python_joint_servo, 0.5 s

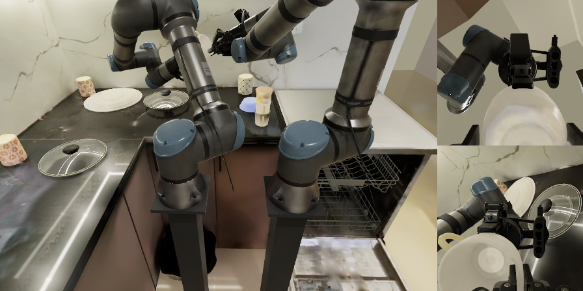R joints -63 -89 -127 -3 130 29, 459 106 317, 24 84 -48, 42 -54 -73, 11. L joints -57 -132 -83 -184 60 56, 449 145 333, -29 -79 54, 88 1 48, 88. Camera -560 5 579, 82 7 -57, 7 -100 -3
right.servo_j([-1.105, -1.557, -2.212, -0.054, 2.267, 0.506])
right.gripper.move(0.011)
left.servo_j([-0.990, -2.298, -1.449, -3.209, 1.048, 0.984])
left.gripper.move(0.088)

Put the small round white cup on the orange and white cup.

right.servo_j([-1.132, -1.520, -2.214, -0.103, 2.288, 0.484])
right.gripper.move(0.000)
left.servo_j([-0.990, -2.297, -1.449, -3.211, 1.048, 0.984])
